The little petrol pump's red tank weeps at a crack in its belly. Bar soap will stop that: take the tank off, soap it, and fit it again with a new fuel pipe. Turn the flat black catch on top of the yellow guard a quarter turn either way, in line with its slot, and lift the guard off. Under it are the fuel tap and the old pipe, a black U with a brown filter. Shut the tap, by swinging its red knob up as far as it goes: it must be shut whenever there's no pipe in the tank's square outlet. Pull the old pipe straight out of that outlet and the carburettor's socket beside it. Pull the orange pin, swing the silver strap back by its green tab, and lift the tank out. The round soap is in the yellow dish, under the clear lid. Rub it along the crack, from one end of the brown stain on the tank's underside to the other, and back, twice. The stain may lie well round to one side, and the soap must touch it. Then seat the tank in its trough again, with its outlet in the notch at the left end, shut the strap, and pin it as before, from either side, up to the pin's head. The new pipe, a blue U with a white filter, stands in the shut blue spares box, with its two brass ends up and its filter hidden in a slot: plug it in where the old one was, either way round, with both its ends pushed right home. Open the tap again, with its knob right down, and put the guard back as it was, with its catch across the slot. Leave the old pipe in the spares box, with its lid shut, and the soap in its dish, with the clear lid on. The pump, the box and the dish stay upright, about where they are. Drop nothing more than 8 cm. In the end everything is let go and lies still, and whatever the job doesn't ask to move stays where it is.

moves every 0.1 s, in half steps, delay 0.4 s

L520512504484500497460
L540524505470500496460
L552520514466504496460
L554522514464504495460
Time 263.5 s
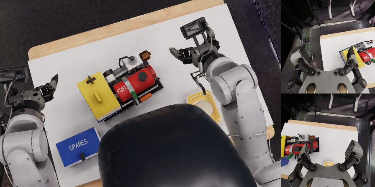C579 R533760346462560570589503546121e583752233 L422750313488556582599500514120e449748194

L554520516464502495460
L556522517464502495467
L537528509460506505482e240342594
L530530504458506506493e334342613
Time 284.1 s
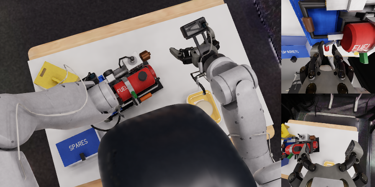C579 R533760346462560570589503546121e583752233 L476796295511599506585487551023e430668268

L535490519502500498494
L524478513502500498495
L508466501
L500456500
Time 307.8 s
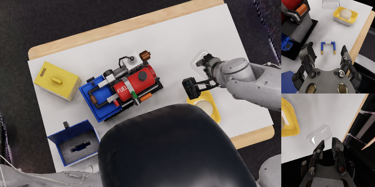C579 R552799336476588540454453576024e627706274 L503807274555547569579499438084e410722235

L496496501
hold
hold
hold
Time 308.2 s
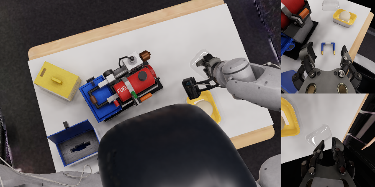C579 R552799336476588540454453576024e627706274 L502804274555547569579499438084e409720235

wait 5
L486488512490488500460
L471474523477478502460
L465460532473474501460
L465458534476474500476
L463460534476474500488
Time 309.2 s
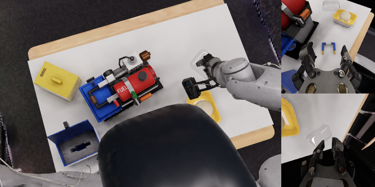C579 R552799336476588540455453576024e627706274 L501804274553549569580498440079e408719235

L463460534473472501500
L465458536473472501500
L467456535476474500500
L465456536476474500500
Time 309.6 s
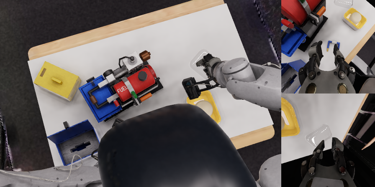C579 R552799336476588540455453576024e627706274 L494798279540563566589490456032e403713234

L465458536474474499500
R480494486 L464458538475472501500
R460490472 L462458538475472501500
R437486456 L472462531480478500500
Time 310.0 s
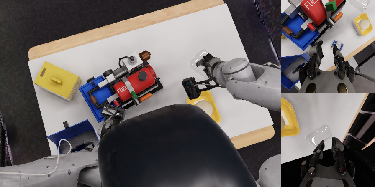C579 R552799336476588540455453576024e627706274 L486791284526577558596484478030e399707234

R434486451 L473466534484482501500
R436486451 L472472527485484503500
R436488451 L472476527485482503500e511438537
R436488451 L474480528483482503500
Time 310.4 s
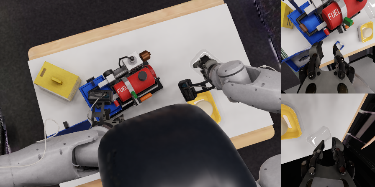C579 R548797333478588541455453576024e626708275 L478785289516588545598482501030e398700237

R434488451 L474480528484482501500
R434486451 L473492525484482501500
R434486449 L473502525483482503500
R434488449e461544501 L473510523483482503500e523466529
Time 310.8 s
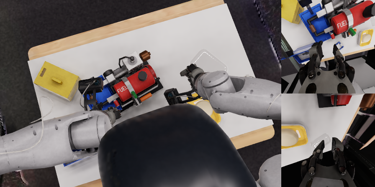C579 R536794325478588541455453576024e622713277 L473780293509594534598485516030e400688245

R436488451e459544500 L475514524484484501500e525468529
R441488456 L476516522486486501500
R450488464 L478516518487486502500
R459492468 L485514514489488502500e524478523
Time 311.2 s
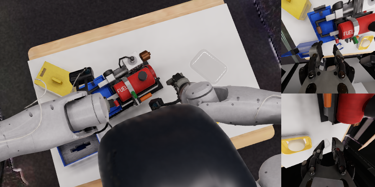C579 R525791317478588541455453576024e615719279 L468779297505597522595489530030e402682249

R472496476 L490510508494492501500e526470523
R477496479 L487508514495494503500
R481496482 L485510514491492502500
R481498482 L488510510492492500500
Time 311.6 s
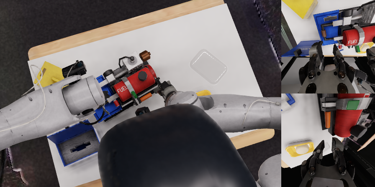C579 R515789310477588541455453576024e608726280 L464782300503599511591493541030e406678254

R485498485 L490510508494492501500e529474520
R488498486 L493512505494494501500e534468523
R488498486 L486506512495496503500
R486500485 L486506510494494501500
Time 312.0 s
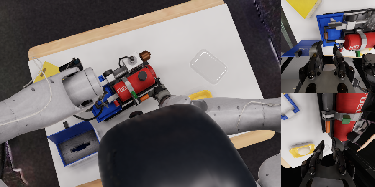C579 R511788307477588541455453576024e604728281 L461784302501600506589496546030e411674257

R488500488e492496511 L492506509496494501500e526484515
R493500493e496492511 L499506504e522484512
L497500506
hold
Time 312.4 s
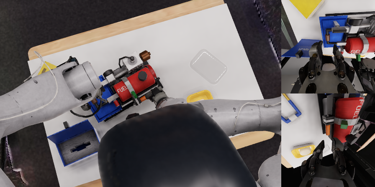C579 R508788305477588541455453576024e602729281 L459786303500600501587499550030e415671260

hold
hold
hold
hold
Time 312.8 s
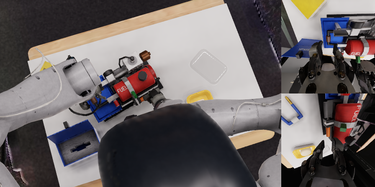C579 R507787304476588541455453576024e601729282 L459787303500600500585500552030e418670262

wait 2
L500524500
L500546500
R494522509 L499558494
R488542520500502502500 L501556496e527524517
R488548522 L501540496e528510515
R489542516 L496522497
R493524507500500500477 L496510499500500500469
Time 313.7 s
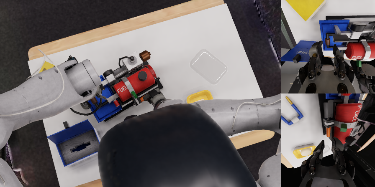C579 R507788304476588540455453576024e600729282 L459792304500600500585500552030e419672263

R498508502500500500477 L498506498500500500470
R498502498500500500488 L501504496498500500482
R498502498500500500488 L500504498498500500484
R498502498500500500488 L500504498500500500484
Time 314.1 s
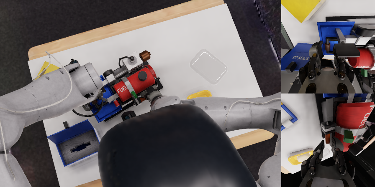C579 R505796308476588541456453576019e598730282 L459798304500600500585500552024e423675265

L500504498500502500484
R509500504 L490502490
R521500510 L479500484
R530500516 L470500478
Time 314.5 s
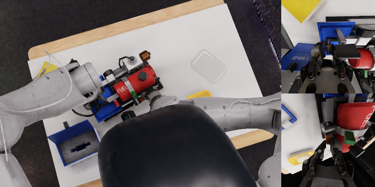C579 R505796309477588541456453576014e598731282 L459798304500600499585500552016e423675265

R533498518 L470500478
R529494518 L478480486e489470492
R526492515 L483466491e493458493
R520492512 L488462498
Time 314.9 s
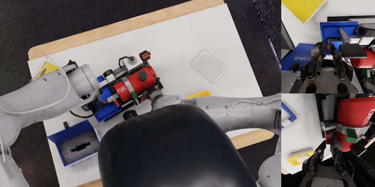C579 R507797309476588541456453576014e600730282 L456798303501600500586500551016e422674264

R522474504 L491456494
R527456499 L491444494
R518466503 L494462499
R507486505 L498486502
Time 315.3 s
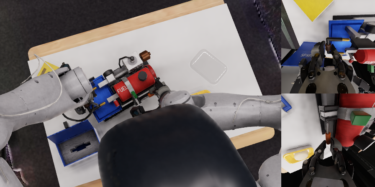C579 R512796312477588541456453576014e605727282 L452794300500600500586500551016e419669263

hold
hold
hold
hold
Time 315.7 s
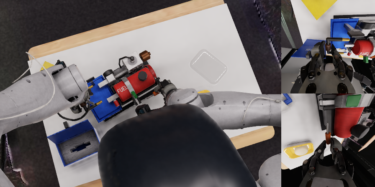C579 R516791312477588541456453576014e609724282 L451786300500600500586500551016e417663260

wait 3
R509484504494512501490
R519468506487526502490
R522470514487534502490
R522484514487536502490
R522496512487536504490
R524502511485536503490 Le509490504
R526506511484538501490e498488512 Le511488504
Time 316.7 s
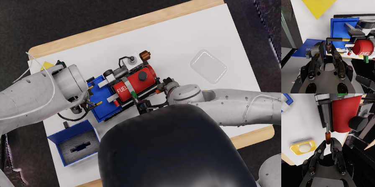C579 R519787313481591538466458584014e609723282 L451786299500600500586500551016e417663260

R526506513486538501490e497484516
R526504515488536500490
R528508511486536499490
R526508513486536501490 L496474487506500503490
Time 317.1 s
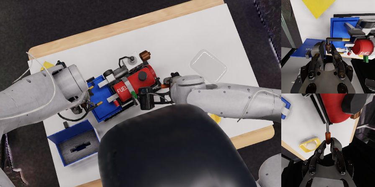C579 R523786315488594531490467594014e609723282 L451786299501600499586500551016e418662261

R524510511486536501490e502482513 L493448472509502504490
R517508507492522500490e503474519 L496456477507502503490
R518506514494518499490 L494468466511504506490e490458476
R519508510490524500490 L490472447517506507490e485458469
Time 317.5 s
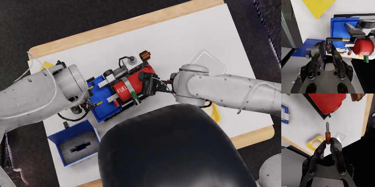C579 R529787317495597524515477596014e608721284 L451786299500600500586500551016e418661260

R519510510490524500490 L487472439515506509490
R519514508492524500490e502482511 L486486434517506509490
R519518506490526500490e504478513 L487498430519506510490
R524518513492524499490 L488504422517506509490
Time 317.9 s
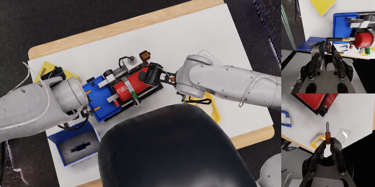C579 R532788318498599516532485593014e609718286 L450778293496600508587499549016e415653255

R520538512492524499490 L489512427517506509490
R519562508490524500490 L489524427517506509490
R516566501490522500490e489508502 L491528429513506507490
R514568501492518499490e487508504 L494544446507504503490
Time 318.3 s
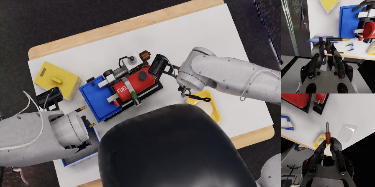C579 R535791319499600509548492587014e609716287 L447775280490597523589499545016e410650250

R513572505494514499490 L496562465504502503490
R510576502494514499490 L497570471503502505490
R507554495494508499490 L498546479
R503552493496504499490 L499550482
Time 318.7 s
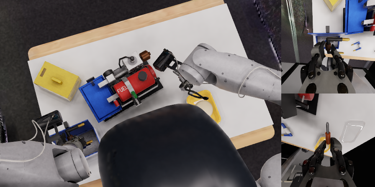C579 R539801321499600503561498579014e608718287 L444779268485592536591499541016e407657250

R503564496 L498564491
R503552493498502500490 L498550489
R501528492 L499520494
R500516498
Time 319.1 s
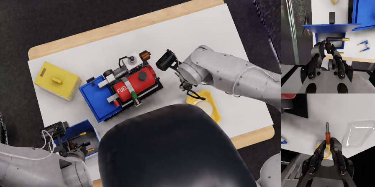C579 R540813322500600501567500574014e605721286 L444790264484591538592500540016e408669255

R500512498498500498516
R501506496498500498516
R501504496500500500513
hold
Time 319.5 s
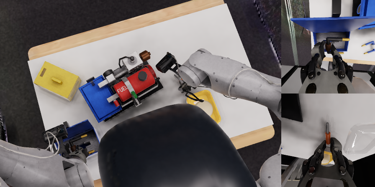C579 R541821322499600500568500573014e603724286 L444797263484591537592500540016e409676256

hold
hold
hold
R500478500
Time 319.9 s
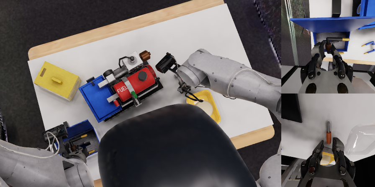C579 R540822321500600500568501573028e602724286 L444797263484591538592500540016e409676256

R500458500
R499452504
R499470506
R499476504
R500474502
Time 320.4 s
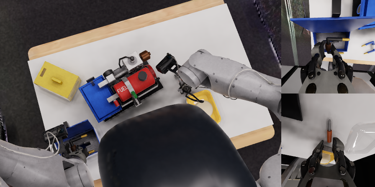C579 R541820321500600499568501573028e603724286 L444797263484591538592500540016e409676256

R499474504
R501478504e506480511
R502482502e504480513
R501484504
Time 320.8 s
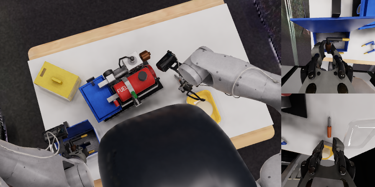C579 R541813321500600500568500573028e605721286 L444797263484591538592500540016e409676256

R500484502
R500484500
R502488500
R500494502
